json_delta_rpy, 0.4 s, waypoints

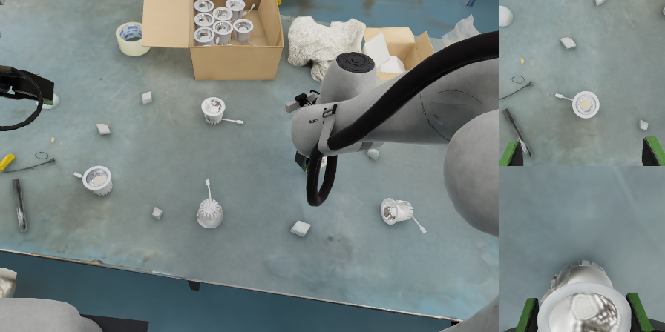R 497 -182 51, -2 -1 -100, 64 -76 0, 66. L 347 361 386, 46 0 -89, 3 -100 1, 85. Camera 4 0 848, 49 -1 -87, 9 -99 7

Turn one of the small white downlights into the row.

{"right": {"position": {"x": 2.9, "y": 1.4, "z": -8.2}, "rotation": {"roll": 0.3, "pitch": -0.9, "yaw": 0.8}, "grip": 0.30}}
